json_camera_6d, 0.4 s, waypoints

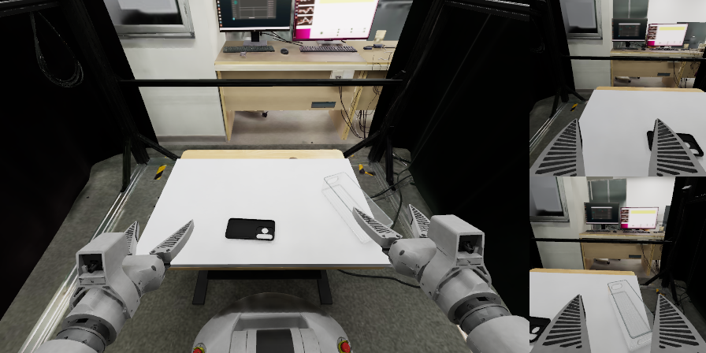R 279 82 506, -2 -41 91, 100 -4 1, 119. L -238 116 503, -2 -37 93, 100 -3 1, 119. Base. Camera 641, 0 -71 -70
{"right": {"position": [0.279, 0.082, 0.506], "rotation": [-0.036, -0.910, -0.413, 0.999, -0.042, 0.006], "gripper": 0.119}, "left": {"position": [-0.238, 0.116, 0.503], "rotation": [-0.027, -0.928, -0.372, 0.999, -0.033, 0.010], "gripper": 0.119}, "base": [0.000, 0.000, 0.000]}

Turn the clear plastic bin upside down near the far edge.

{"right": {"position": [0.279, 0.082, 0.506], "rotation": [-0.036, -0.910, -0.414, 0.999, -0.042, 0.006], "gripper": 0.119}, "left": {"position": [-0.238, 0.117, 0.503], "rotation": [-0.027, -0.928, -0.373, 0.999, -0.033, 0.010], "gripper": 0.119}, "base": [0.020, 0.004, -0.003]}
